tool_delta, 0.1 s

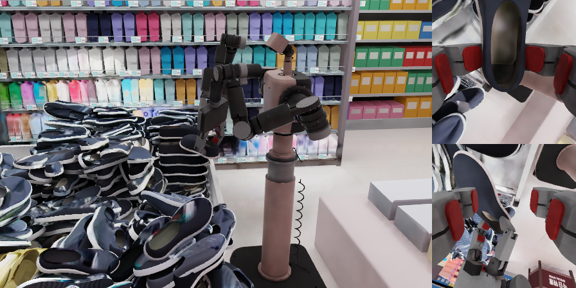R -26 541 1772, -14 92 -36, 94 24 25, 92. L -33 623 1637, -10 91 41, 72 -22 66, 34. Camera 1015, 0 34 94, 100 0 0

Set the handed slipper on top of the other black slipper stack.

R503498500500500501501 L505510506502500518468
